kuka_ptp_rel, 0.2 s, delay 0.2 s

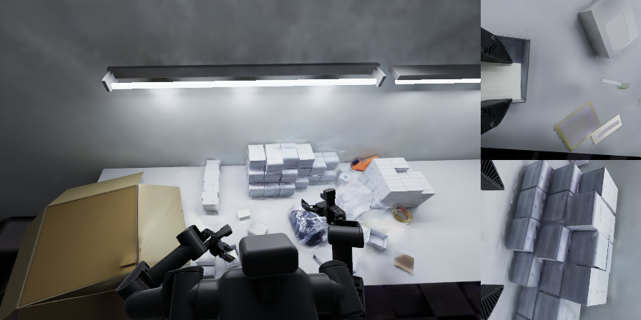R joints 3 -19 -20 -140 -3 76 37, 488 -323 245, 81 23 -54, 28 -96 0, 108. L joints -7 53 -34 -135 17 67 -48, 247 112 69, -9 -55 -83, -91 -28 29, 47. Camera -90 72 1263, 64 -2 -77, -3 -100 0

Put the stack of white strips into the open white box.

L: PTP_REL {A1 0.21, A2 -0.03, A3 -0.22, A4 0.39, A5 -0.18, A6 -0.51, A7 0.14}
L: GRIP(32.0)
